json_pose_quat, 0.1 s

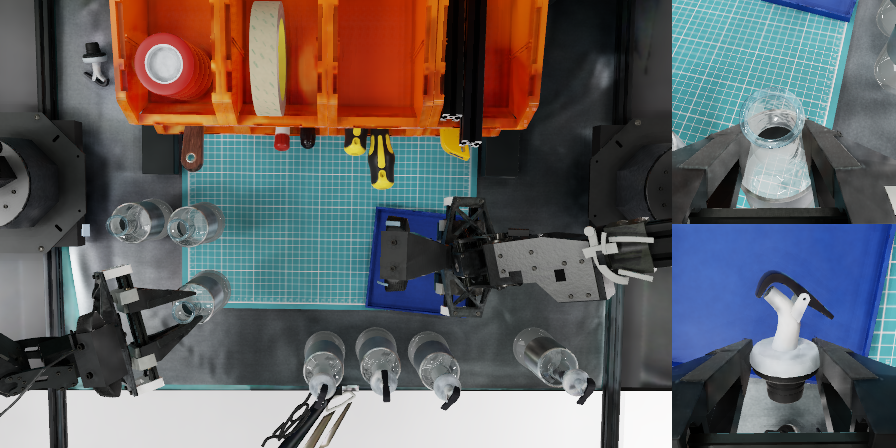R -96 -154 73, -9 10 -99, 100 -3 -9, 31. L -155 186 159, 22 -82 -54, -97 -25 -2, 25. Camera -1 4 866, -7 0 -100, 1 -100 0
{"right": {"position": [-0.096, -0.154, 0.073], "rotation": [0.069, -0.717, -0.694, -0.004], "gripper": 0.031}, "left": {"position": [-0.155, 0.186, 0.159], "rotation": [0.289, 0.690, -0.540, 0.385], "gripper": 0.025}}

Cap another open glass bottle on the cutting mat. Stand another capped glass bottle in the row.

{"right": {"position": [-0.097, -0.154, 0.073], "rotation": [0.069, -0.715, -0.695, -0.005], "gripper": 0.020}, "left": {"gripper": 0.013}}
